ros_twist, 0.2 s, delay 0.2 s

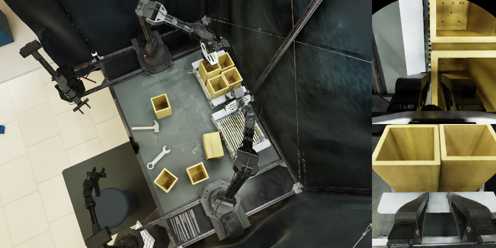R 289 38 100, -1 84 -54, 100 3 2, 30. L 240 253 157, 0 -1 -100, 1 -100 1, 7. Camera -143 -323 1426, 10 22 -97, 91 -41 0

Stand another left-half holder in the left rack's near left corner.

right_twist: {linear: {x: 0.001, y: 0.003, z: 0.003}, angular: {x: 0.00, y: 0.00, z: 0.00}}
right_gripper: {position: 0.030}
left_twist: {linear: {x: -0.001, y: -0.002, z: -0.024}, angular: {x: 0.00, y: 0.00, z: 0.00}}
left_gripper: {position: 0.000}
